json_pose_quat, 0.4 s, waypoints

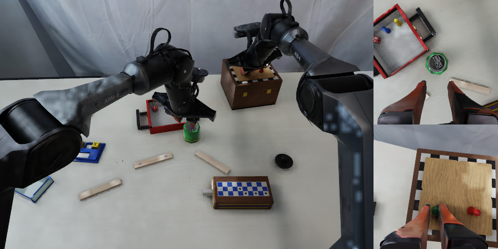R 578 -228 130, 48 10 -87, 22 -98 1, 8. L 385 -36 113, 25 -10 -96, -45 -89 -3, 31. Camera -75 -37 592, 68 0 -73, -3 -100 -3
{"right": {"position": [0.578, -0.228, 0.130], "rotation": [0.025, -0.961, -0.106, -0.253], "gripper": 0.008}, "left": {"position": [0.385, -0.036, 0.113], "rotation": [0.020, 0.963, -0.232, 0.137], "gripper": 0.031}}

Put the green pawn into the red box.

{"right": {"position": [0.577, -0.228, 0.132], "gripper": 0.000}, "left": {"position": [0.339, -0.019, 0.104], "rotation": [0.018, 0.916, -0.388, 0.103], "gripper": 0.032}}
